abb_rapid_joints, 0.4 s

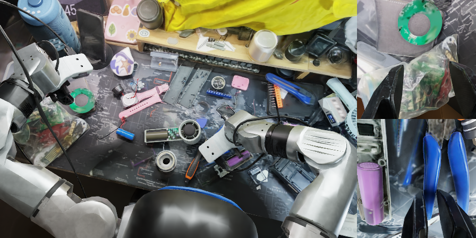R joints -89 -35 114 -2 15 20 43, 246 -74 13, -1 0 -100, 67 74 -1, 12. L joints -99 89 -109 9 -36 50 -60, 246 355 121, -1 9 -100, -67 -74 -6, 44. Camera 86 26 737, 26 6 -96, 23 -97 0
T_ROB_R: MoveAbsJ [-88.7,-35.0,113.7,-1.8,14.7,19.6,42.8], vmax, fine, tool0;
T_ROB_R: g_MoveTo 12.3;
T_ROB_L: MoveAbsJ [-99.0,88.7,-109.4,9.1,-36.0,50.0,-60.0], vmax, fine, tool0;
T_ROB_L: g_MoveTo 44.2;

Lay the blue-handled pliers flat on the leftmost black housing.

T_ROB_R: MoveAbsJ [-92.6,-40.2,113.3,-10.5,15.8,22.4,43.8], vmax, fine, tool0;
T_ROB_R: g_MoveTo 0.0;
T_ROB_L: g_MoveTo 44.3;
